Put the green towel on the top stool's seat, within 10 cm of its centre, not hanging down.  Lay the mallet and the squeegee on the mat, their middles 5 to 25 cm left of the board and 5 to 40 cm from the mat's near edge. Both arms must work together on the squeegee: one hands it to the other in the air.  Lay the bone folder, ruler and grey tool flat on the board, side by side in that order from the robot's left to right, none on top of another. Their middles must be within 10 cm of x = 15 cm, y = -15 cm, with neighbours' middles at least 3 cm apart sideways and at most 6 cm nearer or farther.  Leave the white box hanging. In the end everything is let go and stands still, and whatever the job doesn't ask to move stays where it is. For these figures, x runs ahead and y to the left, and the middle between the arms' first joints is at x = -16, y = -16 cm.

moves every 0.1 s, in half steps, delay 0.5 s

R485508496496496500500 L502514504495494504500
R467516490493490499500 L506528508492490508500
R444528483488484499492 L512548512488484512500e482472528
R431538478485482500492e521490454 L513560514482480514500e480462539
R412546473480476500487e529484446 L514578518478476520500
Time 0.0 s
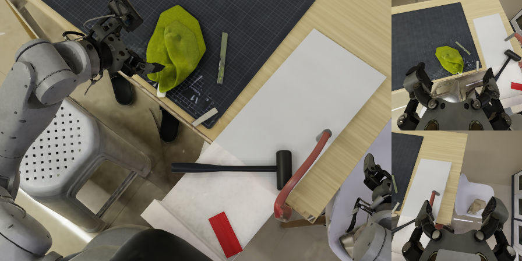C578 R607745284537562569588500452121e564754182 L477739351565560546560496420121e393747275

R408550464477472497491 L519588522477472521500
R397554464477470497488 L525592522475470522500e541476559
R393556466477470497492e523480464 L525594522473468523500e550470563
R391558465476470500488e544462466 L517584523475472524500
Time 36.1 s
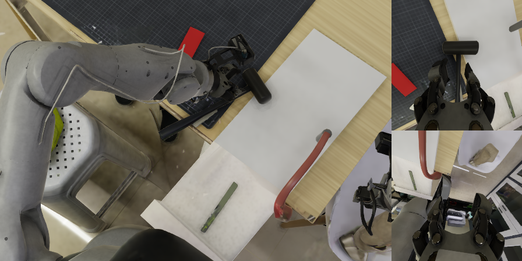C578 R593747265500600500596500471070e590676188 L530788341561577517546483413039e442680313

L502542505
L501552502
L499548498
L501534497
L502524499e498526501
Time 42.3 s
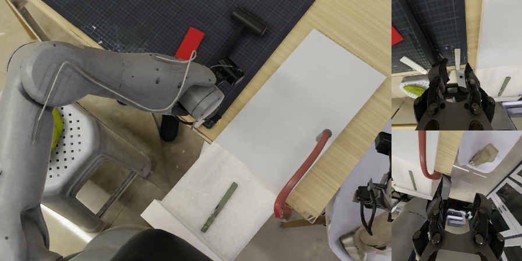C578 R593747265500600500596500471070e590676188 L510794328512599511568500427037e442680313

L496550491498492501500
L497540493500494500500
L501528497
L501520497
L502510499500500500463
L502504499500500500463
L502500499500500500477
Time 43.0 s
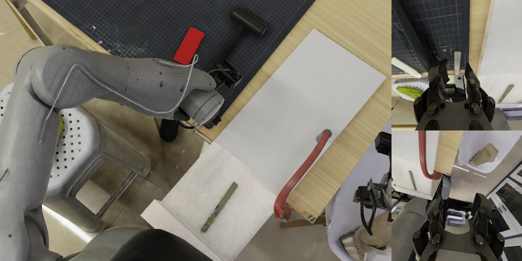C578 R593747265500600500596500471070e590676188 L510801327512599512572500431037e444685313

L502500499500500500487
L502500499500500500487
L502500499500500500487
hold
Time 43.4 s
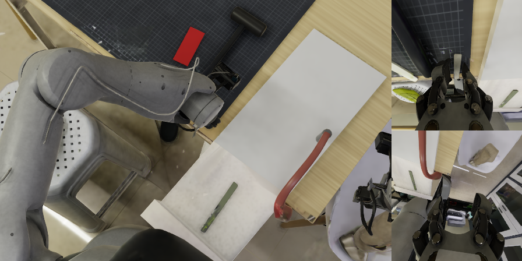C578 R593747265500600500596500471070e590676188 L510805327511599512573500432019e445688313

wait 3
L501480493
L503460488
L512438468
L519428454501498497490
L533440420500496496490
L540454397
L543478374499500498490
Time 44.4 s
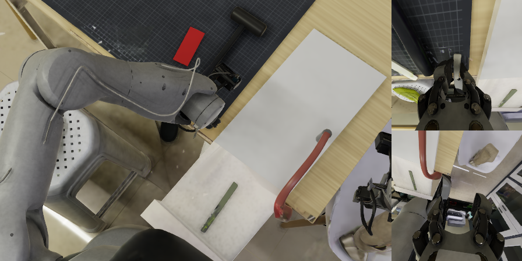C578 R593747265500600500596500471070e590676188 L510803326511599513573501432014e445687313

L548492370501498497490
L545502364499498498490
L545502364499498498490
L541506375e596486449
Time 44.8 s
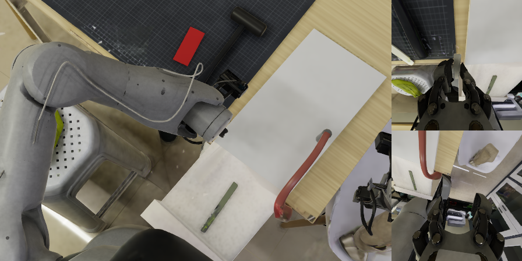C578 R593747265500600500596500471070e590676188 L514791315511598514576501435014e445681313

L538512387504500498490
L530528413
L524542426500498500490e562522453
L513544455e550508459
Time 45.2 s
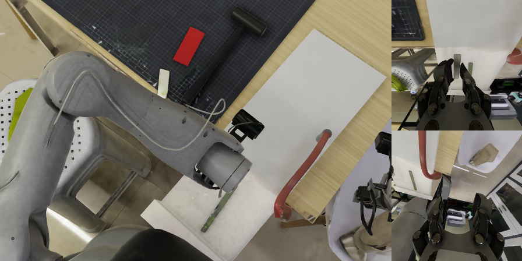C578 R593747265500600500596500471070e590676188 L522789293512598515578500438014e453685310

L505542482
L501534502
L498530501e521492478
L499516503502500499519e522474475
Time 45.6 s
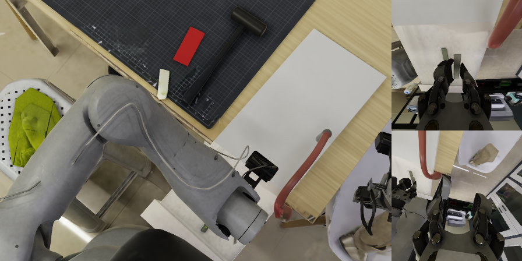C578 R593747265500600500596500471070e590676188 L531793268513598516579499439014e471687300

L498502510504500500519
L500498509502500499516
L500500504e506488493
L497500503e506488493
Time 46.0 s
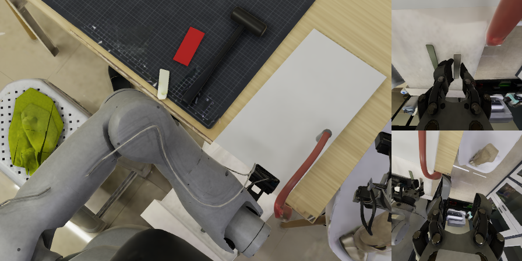C578 R593747265500600500596500471070e590676188 L532799263512598516580500440014e477690295

L497500503
hold
hold
hold
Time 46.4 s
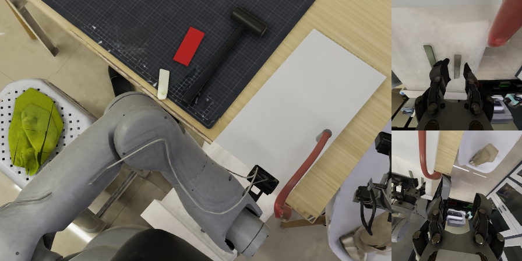C578 R593747265500600500596500471070e590676188 L533801263513598516580499440031e480687292

L496480506
L494462511
L487442530500494500500e480432504
L478430545500488500500e470416507
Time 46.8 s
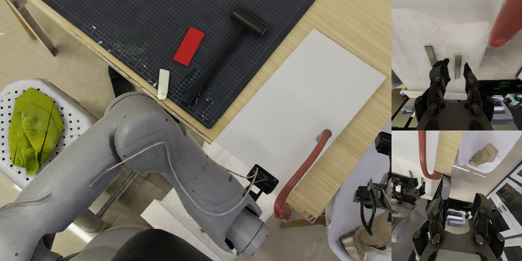C578 R593747265500600500596500471070e590676188 L532801263513598517580500440032e480685291

L460440583502484499509
L447458604500480500509
L437480615498478501510e431456537
L437492615500480500506e435466531
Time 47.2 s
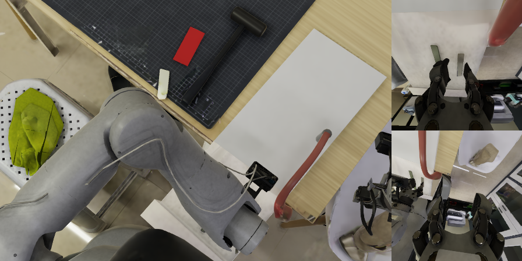C578 R593747265500600500596500471070e590676188 L531797265512598516580500440032e478681293

L430498620501480502508
L429500618498480501506
L431500617498480501508
L432498619500480500505
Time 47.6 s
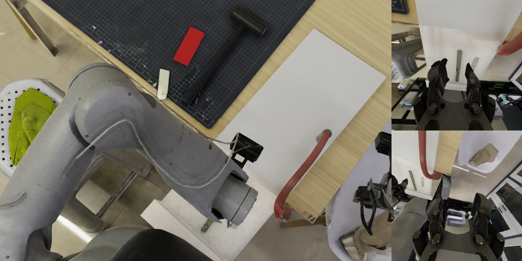C578 R593747265500600500596500471070e590676188 L522787281510598517587499450040e467668298

L436498622500480500508
L435498620500478500506
L433500621500478500508
L433502621500478500506
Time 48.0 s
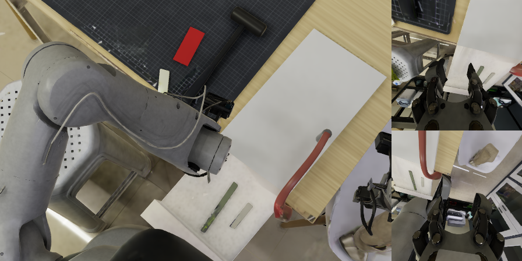C578 R593747265500600500596500471070e590676188 L509786304507598517592500462050e454664304

L438514612501480502508
L443526599501482502505e468542521
L455538572498486501505e477550521
L470544550499488498500
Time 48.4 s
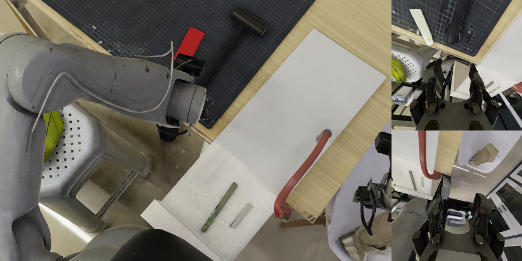C578 R593747265500600500596500471070e590676188 L495786327505599516597499475059e442664308

L488528523500494500500
L496510506
hold
hold
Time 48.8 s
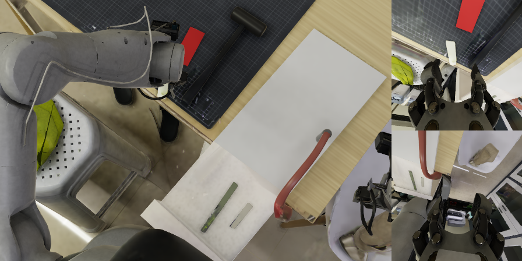C578 R593747265500600500596500471070e590676188 L483790349502599517599501487068e436668311

hold
hold
hold
hold
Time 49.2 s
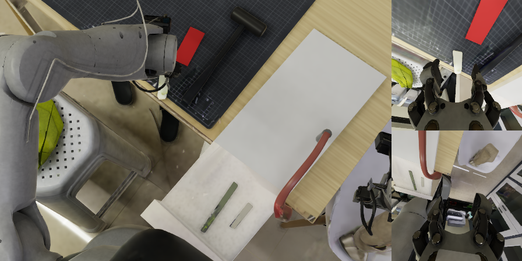C578 R593747265500600500596500471070e590676188 L481794353501599517600500491069e435674313

L502522499
L503544501500502500500
L499546498
L498538501500502500500
L501526502
L498520501
L501510502500502500460
L501504502500500500460
L501500502502500499460e492504501
